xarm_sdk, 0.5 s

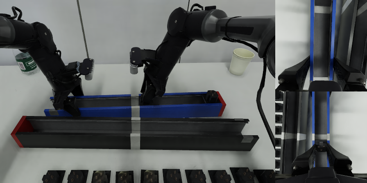R 421 -32 76, -2 37 -93, 100 5 0, 32. L 411 171 43, -2 -27 -96, -100 -3 3, 62. Camera 8 -5 435, 76 -1 -65, -1 -100 0
right.set_servo_cartesian([421.0, -32.4, 75.7, -179.9, -21.6, 92.7])
right.set_gripper_position(270)
left.set_servo_cartesian([411.1, 170.5, 43.1, 178.2, -15.5, -87.7])
left.set_gripper_position(527)

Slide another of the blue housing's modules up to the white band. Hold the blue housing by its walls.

right.set_servo_cartesian([420.1, -3.9, 68.3, -179.6, -20.6, 92.0])
right.set_gripper_position(612)
left.set_servo_cartesian([413.5, 169.0, 46.1, 178.8, -16.0, -87.9])
left.set_gripper_position(458)
